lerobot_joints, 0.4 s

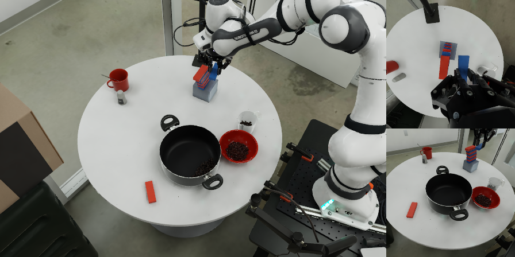R joints -47 34 32 -103 -26 130 -104, 616 -217 228, 0 -3 -100, -98 -22 1, 29. Camera 170 679 1243, 30 -48 -82, -85 -53 1
{"j1.pos": -47.3, "j2.pos": 34.4, "j3.pos": 31.8, "j4.pos": -102.6, "j5.pos": -26.5, "j6.pos": 130.5, "j7.pos": -104.1, "grip.pos": 32}

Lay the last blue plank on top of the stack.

{"j1.pos": -41.4, "j2.pos": 39.5, "j3.pos": 31.1, "j4.pos": -91.9, "j5.pos": -24.6, "j6.pos": 124.5, "j7.pos": -96.6, "grip.pos": 0}
